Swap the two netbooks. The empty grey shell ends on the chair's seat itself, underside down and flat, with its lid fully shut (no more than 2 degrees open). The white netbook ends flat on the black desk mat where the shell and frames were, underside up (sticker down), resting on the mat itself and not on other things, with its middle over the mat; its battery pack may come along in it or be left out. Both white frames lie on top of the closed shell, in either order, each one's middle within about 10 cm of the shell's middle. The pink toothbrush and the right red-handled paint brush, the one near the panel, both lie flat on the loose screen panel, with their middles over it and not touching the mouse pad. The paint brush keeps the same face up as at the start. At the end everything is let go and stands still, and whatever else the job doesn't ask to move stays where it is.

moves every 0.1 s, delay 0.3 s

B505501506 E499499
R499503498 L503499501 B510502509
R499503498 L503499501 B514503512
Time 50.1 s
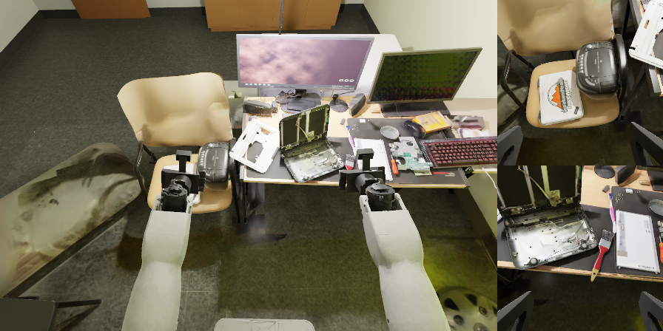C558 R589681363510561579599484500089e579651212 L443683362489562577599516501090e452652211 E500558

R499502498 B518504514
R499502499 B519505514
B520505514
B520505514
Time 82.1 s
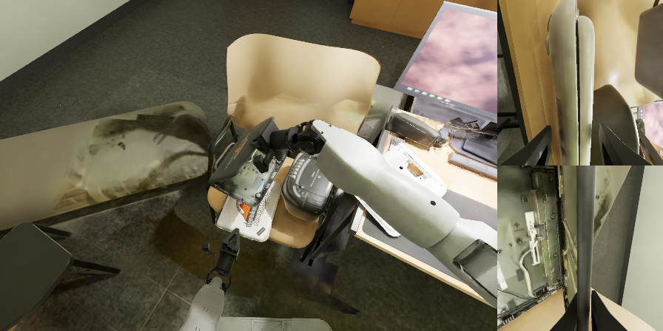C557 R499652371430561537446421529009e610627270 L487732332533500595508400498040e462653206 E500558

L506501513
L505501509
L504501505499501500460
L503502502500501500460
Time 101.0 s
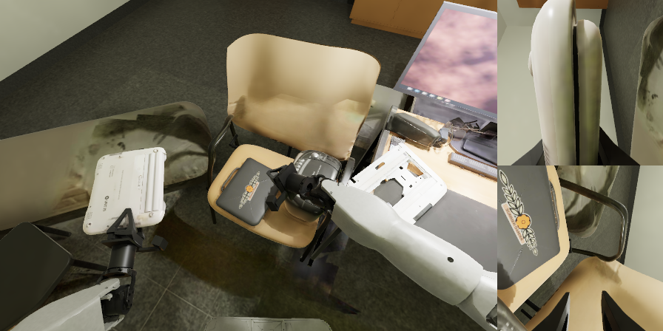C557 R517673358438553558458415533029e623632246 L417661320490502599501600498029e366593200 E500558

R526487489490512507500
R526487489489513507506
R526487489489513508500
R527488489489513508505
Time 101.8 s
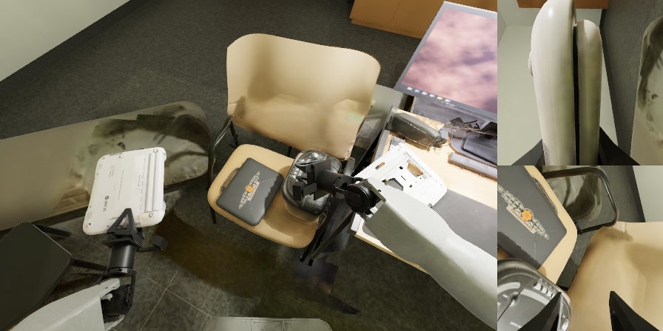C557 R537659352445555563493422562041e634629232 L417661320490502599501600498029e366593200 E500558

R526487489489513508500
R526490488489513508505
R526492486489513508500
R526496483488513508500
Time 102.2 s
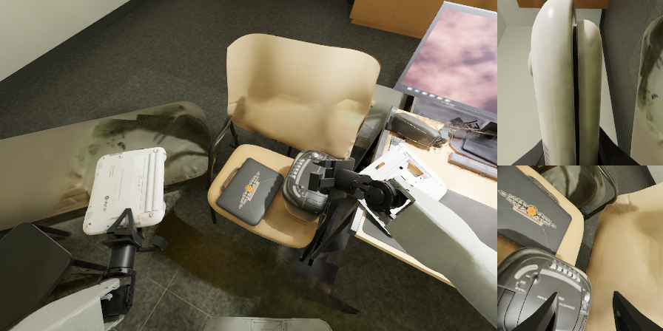C557 R548653348451559564515434573047e638627225 L417661320490502599501600498029e366593200 E500558

R527498482488513507500
R527502480488513507500
R527503478488514508500
R528507475488514508500
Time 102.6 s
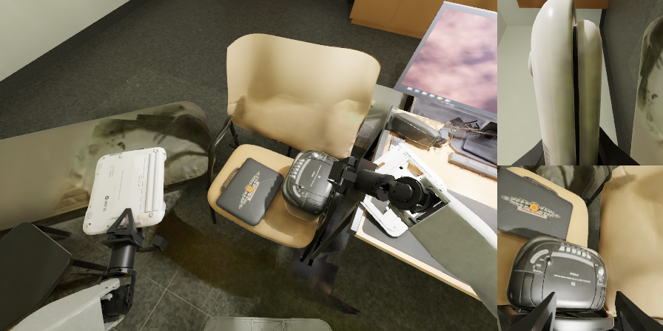C557 R559649343456564563537449577050e640626216 L417661320490502599501600498029e366593200 E500558

R527510473488513508500
R527514471488513508505
R528515470488514508505
R528516469488514508500
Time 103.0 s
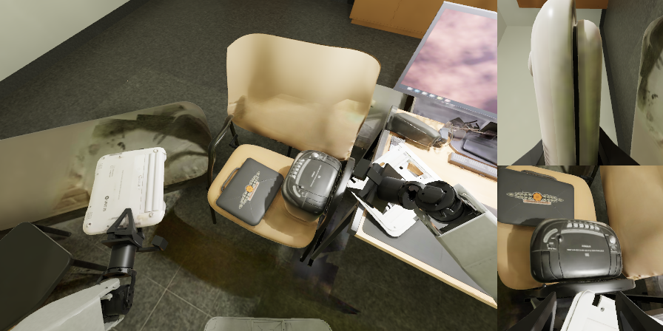C557 R572649335461569560557466575050e640626205 L417661320490502599501600498029e366593200 E500558

R528517469488514509500
R525515473489512508500
R522514476490511507500
R514509483494508504500
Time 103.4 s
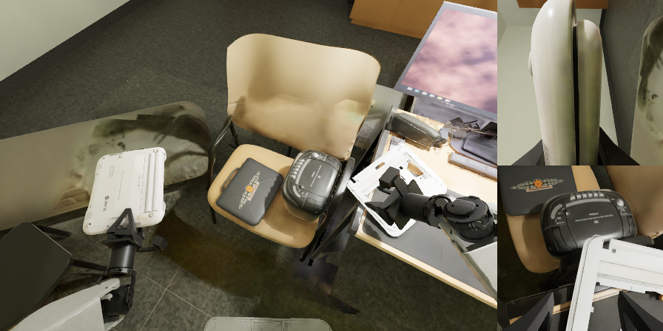C557 R584654324464574557573485566054e637626192 L417661320490502599501600498029e366593200 E500558

R508507488496505503500e499497488
R503503495e503496495
R502502498
R502501501
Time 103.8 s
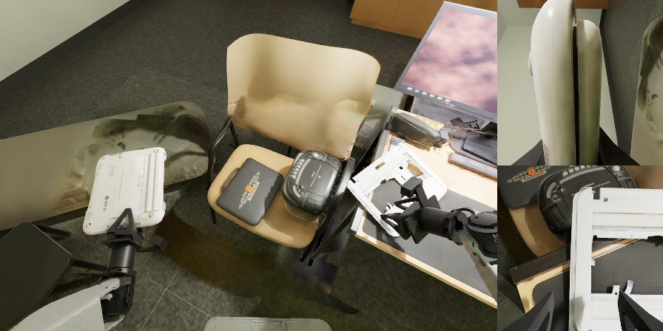C557 R591657317465577553581497558054e634627184 L417661320490502599501600498029e366593200 E500558

R501501501
R501500501
R502500502
hold
R499505504
R498509506
R495514511502500500500
R495519516
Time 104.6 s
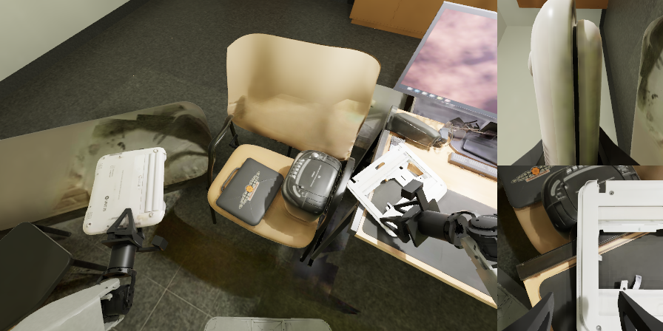C557 R591658317465577553582498558054e634626183 L417661320490502599501600498029e366593200 E500558

R494519515e498507513
R493515513e501505513
R495511512
R497510512
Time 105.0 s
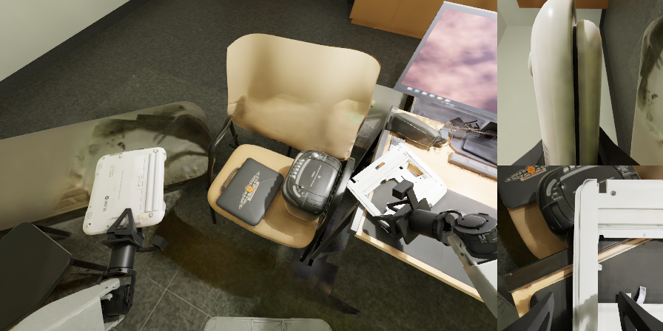C557 R588664321465577554582497558054e632628186 L417661320490502599501600498029e366593200 E500558

R497507509
R498505506
R498502503
R500501503e504499503
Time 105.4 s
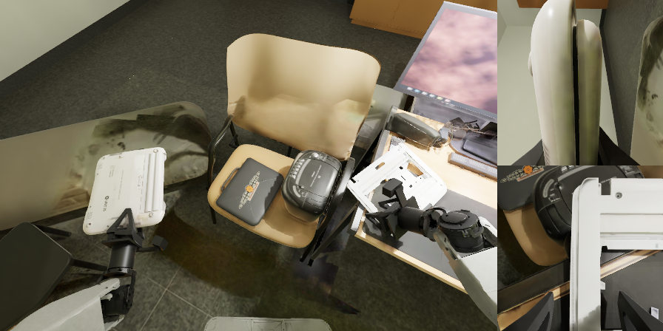C557 R587668324465577554581496558054e632630189 L417661320490502599501600498029e366593200 E500558

R500500502501500500460e504498502
R499501501500500501460
R500501501500500500460
R500501501500500500481
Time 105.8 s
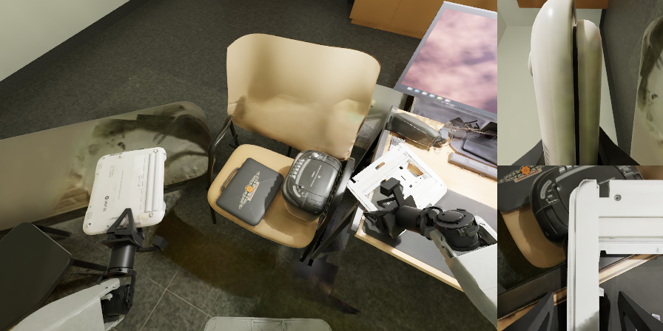C557 R586669325465577554582497558040e632630190 L417661320490502599501600498029e366593200 E500558

R500500501500500501482
R500500501500500500482
R499501500500500500482
R500495500
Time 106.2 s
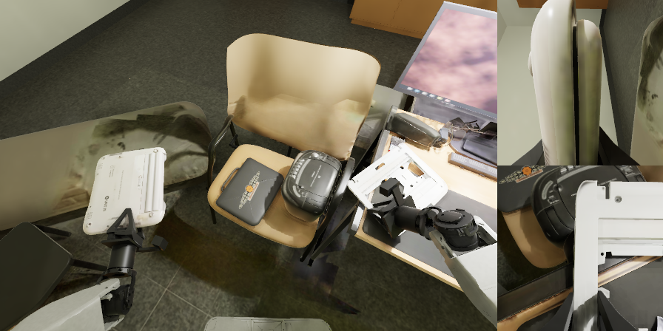C557 R586669325465576554582497558019e633630190 L417661320490502599501600498029e366593200 E500558

R500490500
R500480500
R500471500
R499465502e516490507
R499466502e517489508
R500474502
R501481503
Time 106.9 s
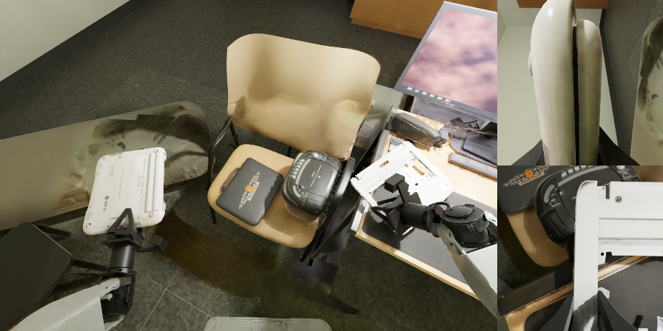C557 R586660324465577553582498557019e635628192 L417661320490502599501600498029e366593200 E500558

R499491501
R499497500e505496501
Re505497501
hold
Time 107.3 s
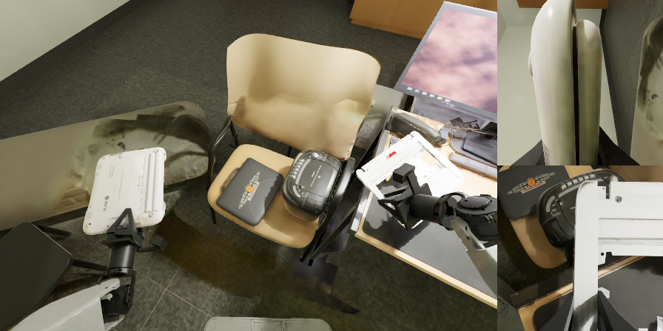C557 R586653325465577553582497557019e639625194 L417661320490502599501600498029e366593200 E500558

hold
hold
hold
hold
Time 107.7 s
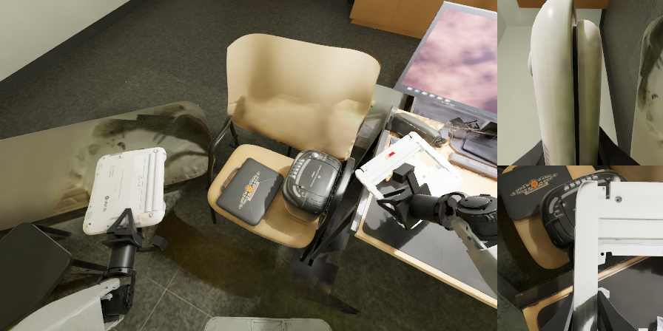C557 R586653325465577553582497558019e639625194 L417661320490502599501600498029e366593200 E500558

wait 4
R489499500500498500490
R477498500500496500490
R459495502499494499490e528480534
R448492503499492499490e534474549
R444489507500490497490e533472563
R439487509501489497490e525475572
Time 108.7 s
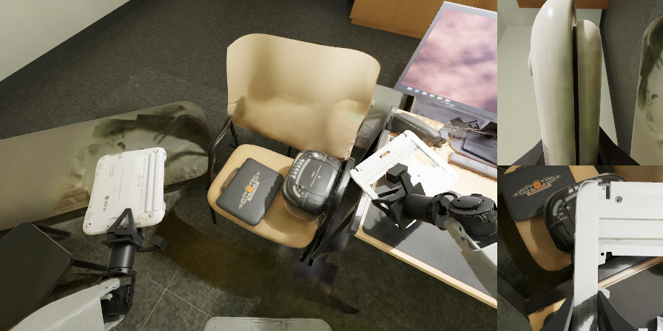C557 R578653324463577552580498560019e642623199 L417661320490502599501600498029e366593200 E500558

R431490511501489497490e516479581
R422492511500489497490e508481591
R413495515500488497490e498485601
R405498518500487496490e488487611
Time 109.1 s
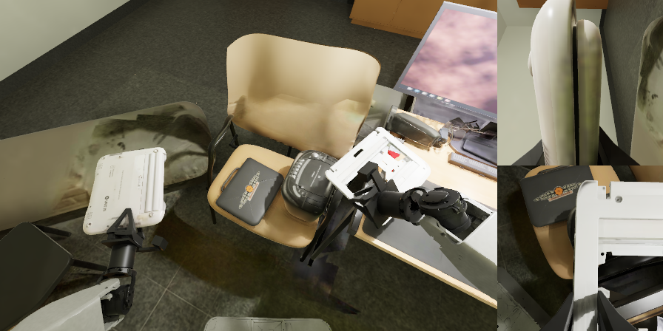C557 R564651325460578548574497567019e649618212 L417661320490502599501600498029e366593200 E500558

R397503523500487496490e478488620
R388507528500486495490e467489630
R380511533500486494490e454491636
R369514535500485494490e441494641
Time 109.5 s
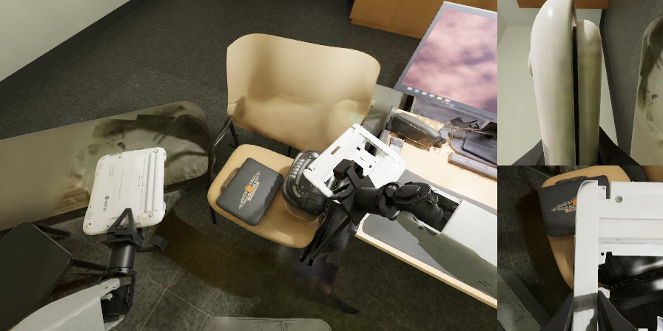C557 R549650326456578545570498572019e648617224 L417661320490502599501600498029e366593200 E500558

R361516539500484494490e429495644
R354519542500484493490e417495645
R351523544501483493490e409492644
R350527545501483492490e403489642
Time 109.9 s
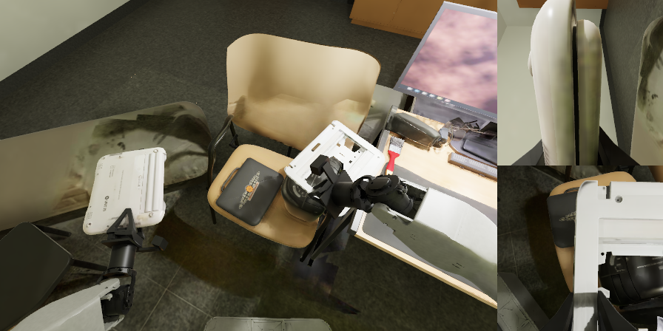C557 R537653330454578542567499574019e644618238 L417661320490502599501600498029e366593200 E500558

R354534544502483492490e401486635
R359541543502484492490e399483627
R370551540503485492490e403481615
R382559537503486492490e406481602
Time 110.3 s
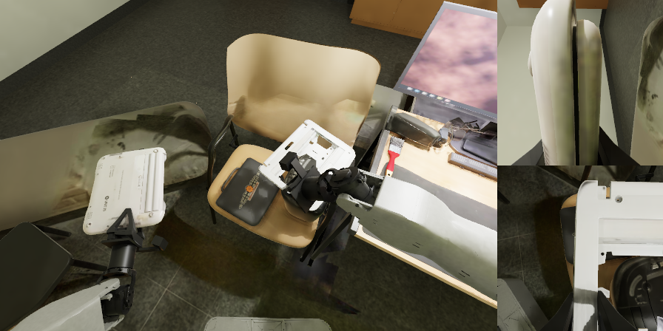C557 R519657335451579538562501578019e634620254 L417661320490502599501600498029e366593200 E500558

R401569533504488493490e415484585
R421577529504491493490e424489566
R443583523503493495490e436496545
R465583517503495496490e449504525
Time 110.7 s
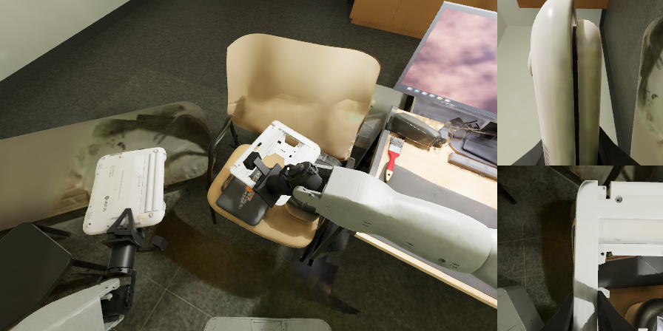C557 R497668341450580534556500583019e619620271 L417661320490502599501600498029e366593200 E500558

R485578512502498497490e462512507
R495565505
R502560502
R499559498
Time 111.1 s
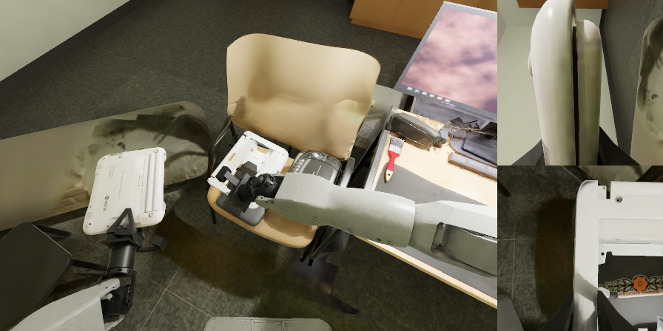C557 R482697347451581533550495587019e602620282 L417661320490502599501600498029e366593200 E500558

R496549497
R496539496e478519486
R497526498e484515487
R497520498
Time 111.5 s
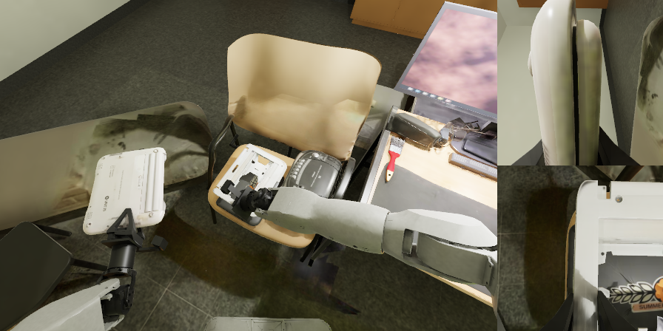C557 R484719348453581534551494586019e594626280 L417661320490502599501600498029e366593200 E500558

R498515495
R498510498
R499506499
R498505498
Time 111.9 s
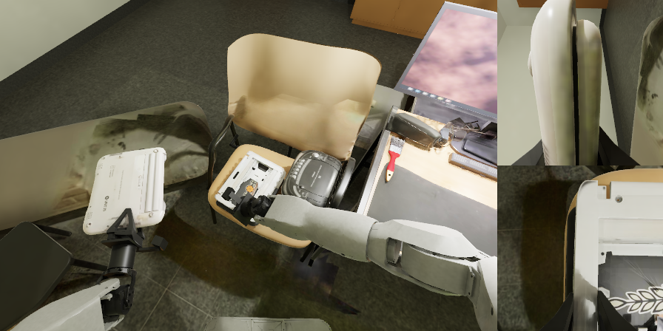C557 R484727347452581533551495586019e589630276 L417661320490502599501600498029e366593200 E500558

R499504498
R500504499
R500503498
R500503498
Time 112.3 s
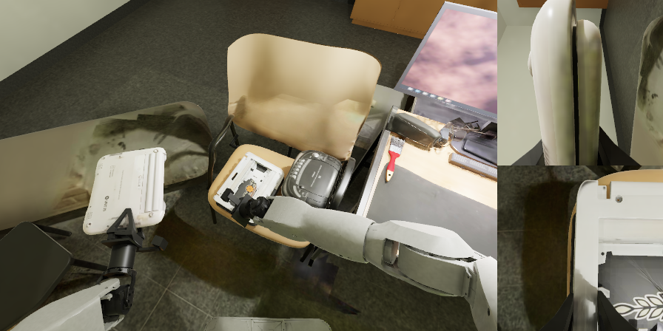C557 R483727348452581534551494586019e588630276 L417661320490502599501600498029e366593200 E500558

R500503499
R499502499
R500502499
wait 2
R501501500500500500522
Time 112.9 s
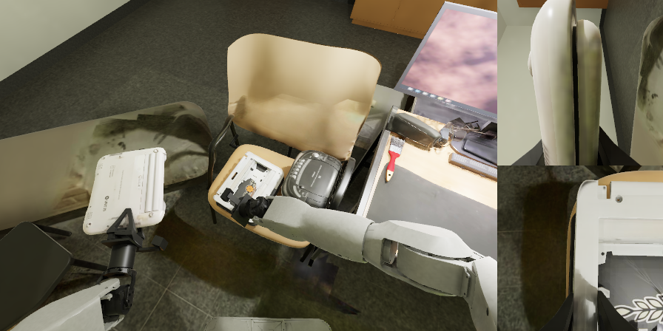C557 R483727348452581534551494586019e587630276 L417661320490502599501600498029e366593200 E500558

R501501500500500500522
R500501500500500500520
hold
hold
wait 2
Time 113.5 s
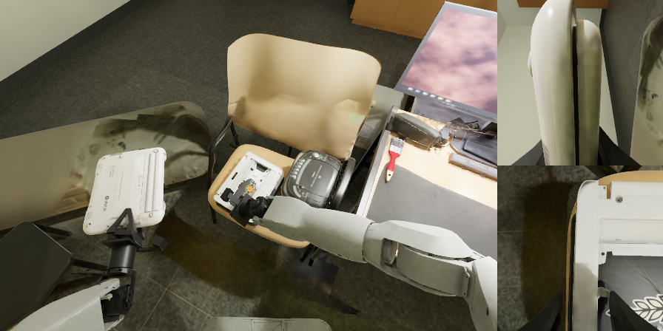C557 R483727348452581534551494586040e588630276 L417661320490502599501600498029e366593200 E500558

R502494499
R503486498
R505474497 Le506509488
R508465499 Le508511485
R510460501 L501503498
R511459501 L503506496
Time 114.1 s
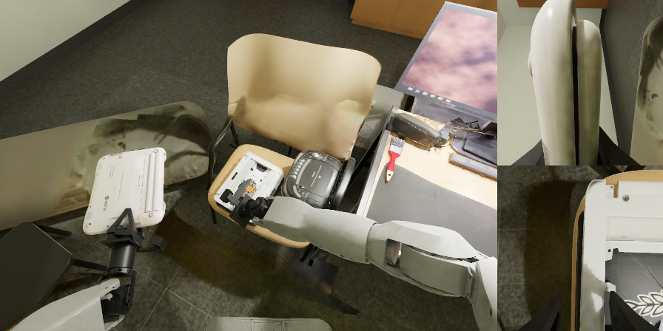C557 R483724345452582532550495586040e591629276 L416660320490502599501600498029e367594199 E500558

R517459500501499501500e532492496 L500505500e508511486
R522457499501498502500e536491494 L498499504e510513483
R532457500502499503500 L498495501
R538457499502498503500 L502500498
